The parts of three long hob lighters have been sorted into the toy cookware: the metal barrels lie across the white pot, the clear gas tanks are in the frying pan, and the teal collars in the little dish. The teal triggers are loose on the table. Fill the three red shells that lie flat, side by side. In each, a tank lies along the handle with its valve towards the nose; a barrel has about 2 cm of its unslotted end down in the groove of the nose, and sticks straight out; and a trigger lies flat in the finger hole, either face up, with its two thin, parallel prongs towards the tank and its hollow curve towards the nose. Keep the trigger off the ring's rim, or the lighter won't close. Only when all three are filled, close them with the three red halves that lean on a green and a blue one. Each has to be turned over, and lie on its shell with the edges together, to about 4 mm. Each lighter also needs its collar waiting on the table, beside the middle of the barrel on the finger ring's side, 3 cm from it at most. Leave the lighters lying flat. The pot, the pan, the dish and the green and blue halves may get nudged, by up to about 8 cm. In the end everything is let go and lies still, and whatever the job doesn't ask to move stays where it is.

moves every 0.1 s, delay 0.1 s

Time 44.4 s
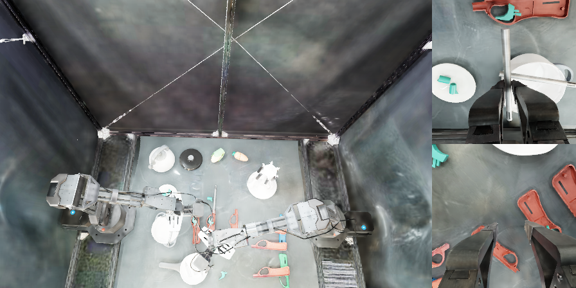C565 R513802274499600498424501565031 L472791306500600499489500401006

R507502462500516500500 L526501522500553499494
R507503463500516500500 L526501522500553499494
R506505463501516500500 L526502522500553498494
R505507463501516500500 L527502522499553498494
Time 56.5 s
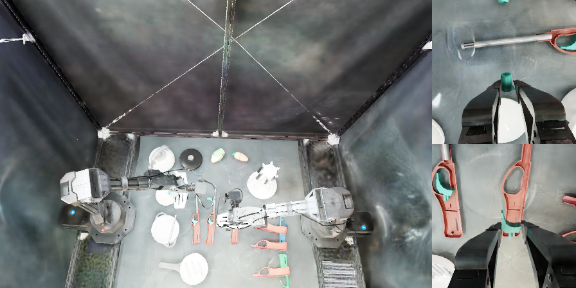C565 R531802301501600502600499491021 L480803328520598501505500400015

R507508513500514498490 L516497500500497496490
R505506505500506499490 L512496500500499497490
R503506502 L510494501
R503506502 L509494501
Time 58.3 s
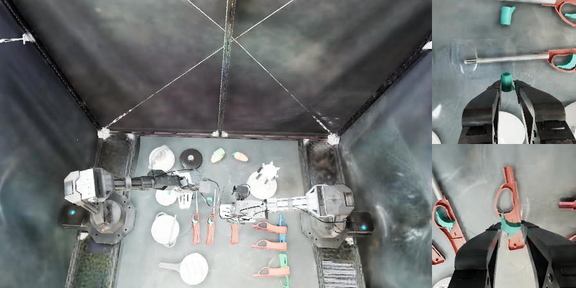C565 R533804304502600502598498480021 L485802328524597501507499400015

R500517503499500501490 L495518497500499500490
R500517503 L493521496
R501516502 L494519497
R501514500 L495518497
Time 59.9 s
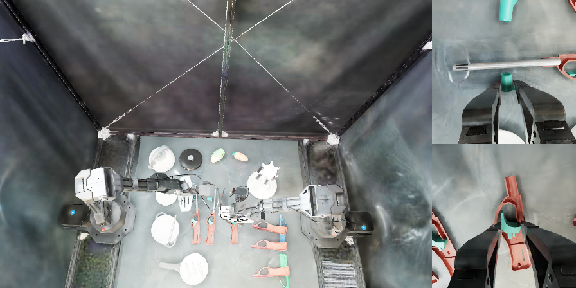C565 R532814305501600501598499479021 L484812327524597501508499400015

hold
hold
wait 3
R501500501500500501514 L500499499500500500514
R500499501500500501511 L500500500500500500508
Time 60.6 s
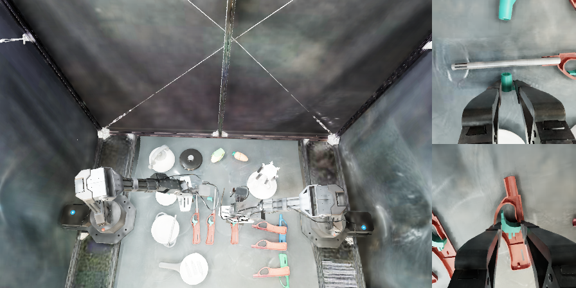C565 R533815305501600501598499480023 L484812327524597501508499400017

R500499500500500501507 L500499500500500500505
hold
hold
hold
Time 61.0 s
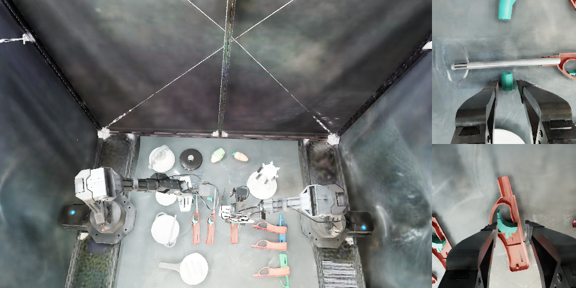C565 R533815305501600501598499480031 L484812327524597501508499400023

R499498500
R499489500 L498491500
R500480500 L496483500
R504471497 L496471492500504500500
R507465495 L496464484500507500500
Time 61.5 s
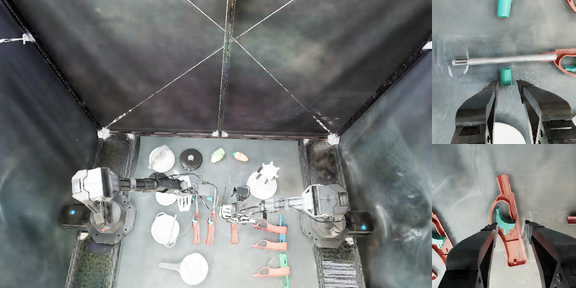C565 R534810305501600501598499480031 L482808326522597500508498400023

R518464488 L500460463501518501494
R529465480 L504459446502528502494
R540470473500497500500 L507462430503537502500
R545474469500495499500 L507466422503540502500
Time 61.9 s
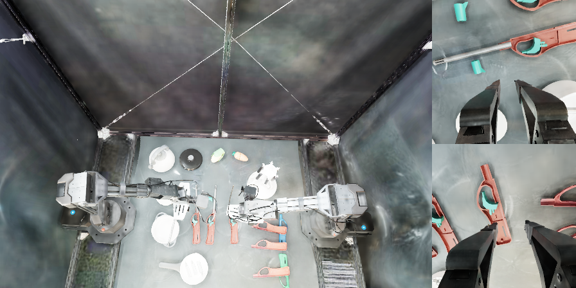C565 R543798300500600501598501479031 L481796309518598495479499402017

R547478469500495499500 L508479419504541502500
R548480469500494499500 L508490419504540502500
R549484470500493499500 L508504419505539502500
R549487470500492499500 L508512419505538502500
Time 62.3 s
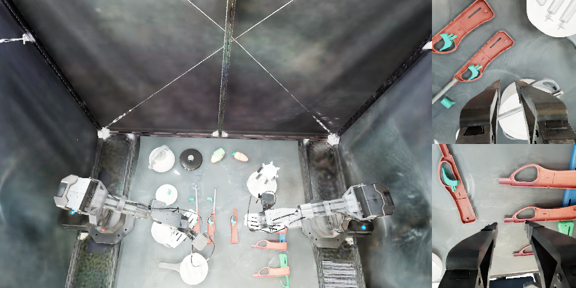C565 R559790290499600500599501485031 L483793281511599493435501424017

R546490472501491499500 L507516423505534502500
R543493474501491499500 L507517428504530502500
R532497481501492498500 L507515447503522501500
R522500487501494498500 L507512463502515500500
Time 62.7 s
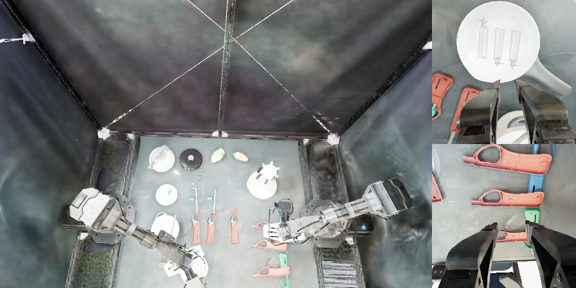C565 R574786282498600500600502495031 L484800256504600495411502454017

R512503493501497498500 L506505482501507500500
R506503497 L506500492500503499500
R502503499 L506498497
R501504499 L506497497
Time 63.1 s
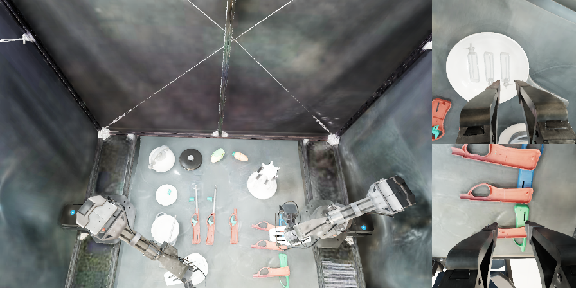C565 R576785281498600500600502497031 L484802252503600496409501459017

R501504499 L506496497
R501504498 L506496498
R501504499 L504498498
R500502499 L502499499
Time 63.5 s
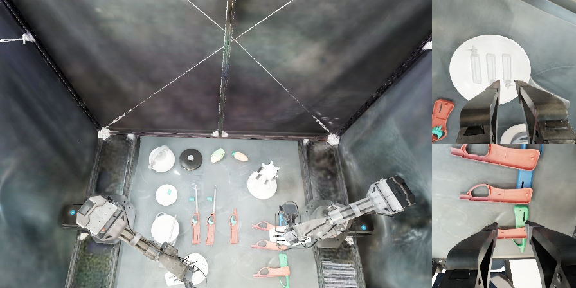C565 R577786280499600501600501498031 L485801252504600496409502459017

hold
hold
hold
hold
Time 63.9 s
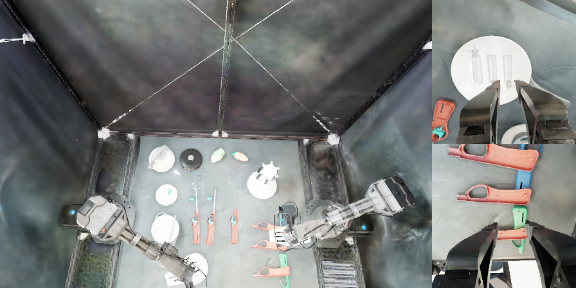C565 R577787280500600501600500498031 L486801251505600496409502460017

hold
L500507501500500501500
L500513502501501503500
L498518501501501503500
L499519502501500503500
L499517502
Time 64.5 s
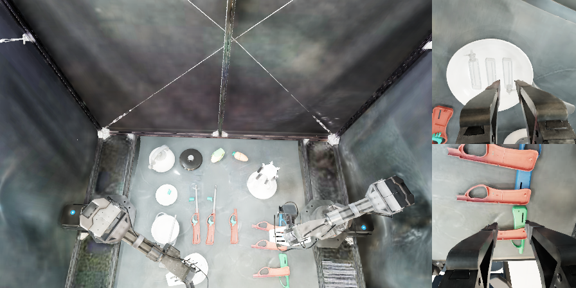C565 R577787280500600501600500498031 L486806251502600497408501462017

L498515502501499503500
L499511503
L498508502
L500504502
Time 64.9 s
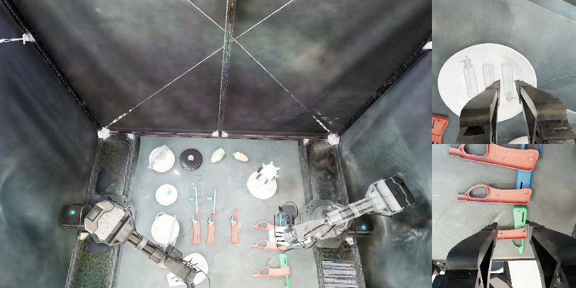C565 R577786280500600501600500498031 L485810251500600498408499462017

L500502502
L500502502
L500501502
L499501502
L500500502
L500500502
L499500502
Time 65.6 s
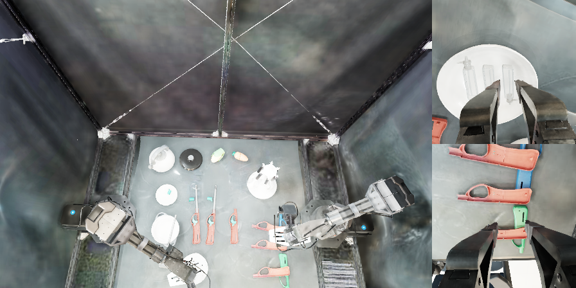C565 R577786280500600501600500498031 L486810252500600497408499461017

hold
hold
hold
L499500501501500500489
L500500501500501500489
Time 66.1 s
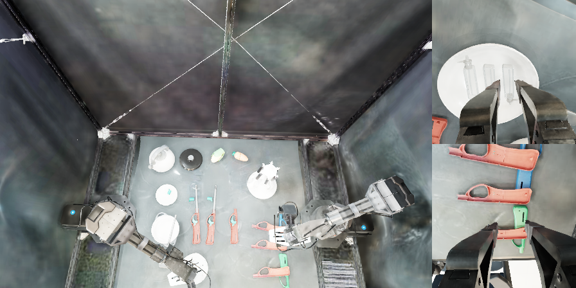C565 R577786280500600501600500498031 L486810252500600497408499461013

L499500501500500500494
L499500500500500500494
L499501501500500500494
L499490501
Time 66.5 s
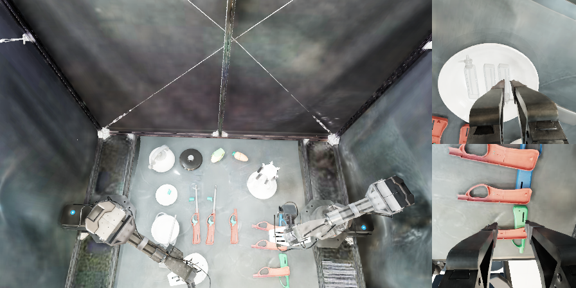C565 R577786280500600501600500498031 L486810252500600497408499461003

L499479501
L503467506500502500500
L500500500500500500500
L500500500500500500500
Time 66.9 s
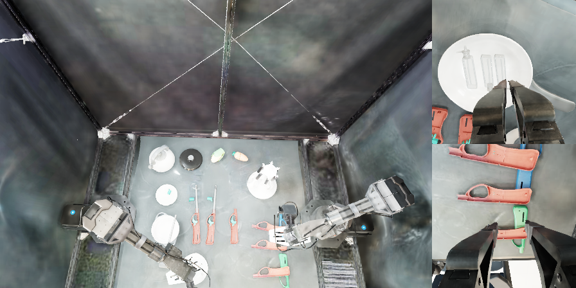C565 R577786280500600501600500498031 L485806253498600498408498462002

L498502499
L498499500
L499499498
L500498498
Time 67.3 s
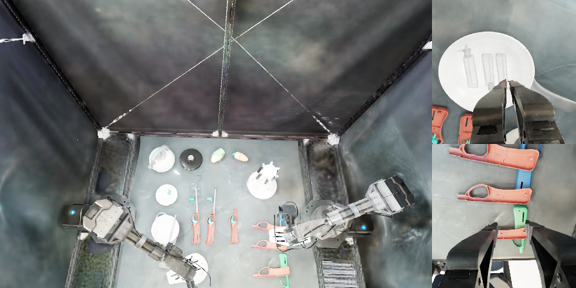C565 R577786280500600501600500498031 L484807254498600499408497461002

L500498498
L500493498
L500488498
L502482498500494499500
L504478498499488498500
L506481499499473497514
